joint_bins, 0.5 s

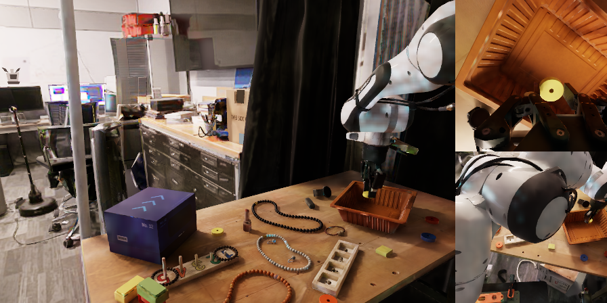R joints -33 33 -16 -94 13 126 -98, 480 -495 77, 2 -1 -100, -69 73 -2, 35. Camera 128 478 466, 70 -67 -25, -69 -72 -3

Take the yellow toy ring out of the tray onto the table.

119 103 121 91 123 140 111 0
